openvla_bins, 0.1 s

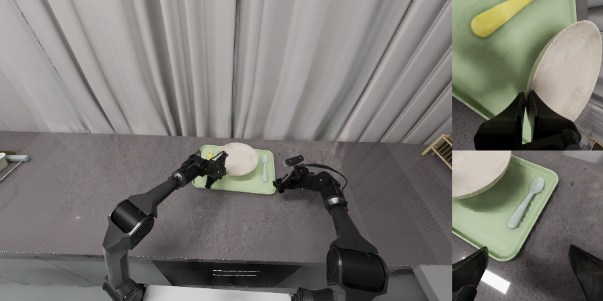R 246 117 844, -29 6 96, 92 -28 29, 99. L -10 94 890, 37 20 91, 47 -88 0, 5. Camera 787, 2 -68 -73

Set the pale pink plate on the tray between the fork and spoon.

128 128 128 128 128 128 254 128 129 129 127 128 128 0
